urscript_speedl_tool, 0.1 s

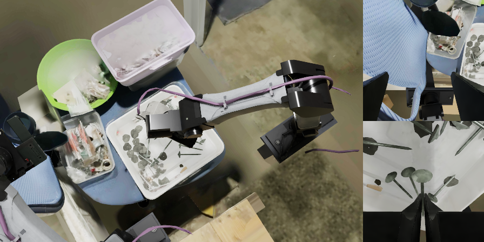R 18 963 187, -16 98 8, 41 -1 91, 3. L -343 706 84, -25 89 38, 83 -1 56, 87. Camera 1022, 0 97 24, 100 0 0

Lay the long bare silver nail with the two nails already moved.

speedl(in_tool([-0.014, 0.005, 0.050, 0.00, -0.02, 0.03]), a=5) # right
rq_move(255) # right
speedl(in_tool([0.000, 0.000, 0.000, 0.00, 0.00, 0.00]), a=5) # left
rq_move(0) # left
